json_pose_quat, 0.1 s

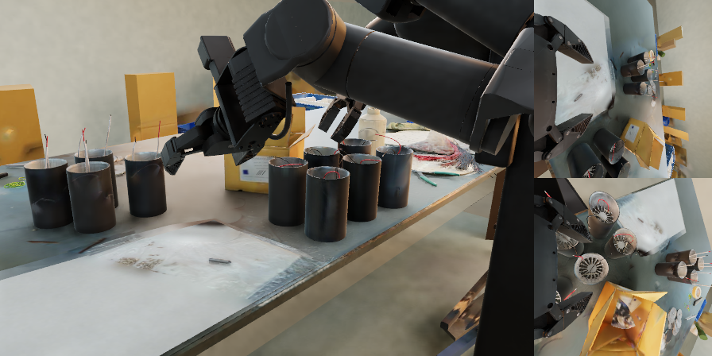R 330 -85 166, 32 41 -86, 81 -59 2, 108. L 255 345 204, 76 -19 -62, -25 -97 -1, 108. Camera -320 763 415, 67 -67 -31, -71 -71 0
{"right": {"position": [0.330, -0.085, 0.166], "rotation": [0.114, -0.859, -0.437, -0.242], "gripper": 0.108}, "left": {"position": [0.255, 0.345, 0.204], "rotation": [0.051, 0.893, -0.115, 0.433], "gripper": 0.108}}

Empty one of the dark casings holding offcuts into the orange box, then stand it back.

{"right": {"position": [0.336, -0.078, 0.159], "rotation": [0.110, -0.880, -0.388, -0.250]}}
